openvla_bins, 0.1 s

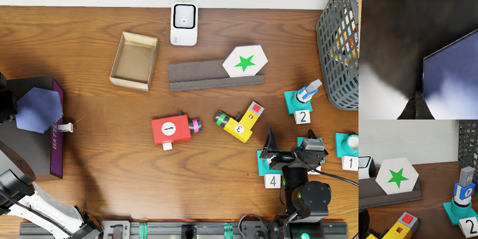R 277 34 754, 4 -91 40, 100 6 4, 98. L -459 -10 826, 2 22 97, 95 -31 5, 0. Camera 900, 2 -33 -94

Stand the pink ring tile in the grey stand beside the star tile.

128 128 128 128 128 128 255 128 128 128 128 128 128 0
